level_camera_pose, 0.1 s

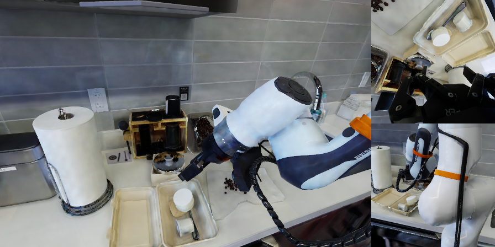R 22 361 408, -49 81 32, -55 0 -83, 88. Camera 550, 1 46 89, 100 -3 0
R506590352451581532445500417088

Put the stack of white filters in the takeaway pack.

R507590351452582533443500418088
